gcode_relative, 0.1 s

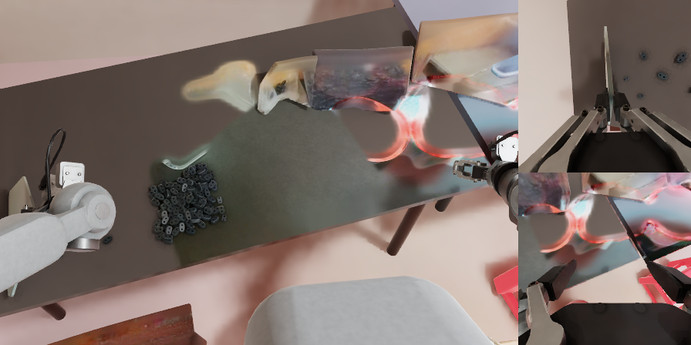R 546 -444 131, 63 -13 -77, -20 -98 1, 100. L 475 489 139, 30 59 -75, 13 -80 -58, 5. Camera -8 69 1098, 51 -4 -86, -7 -100 0

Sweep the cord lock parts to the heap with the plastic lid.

T2 G91 G1 X3.0 Y-14.6 Z0.6 A-0.1 B0.0 C-0.2 S0.0
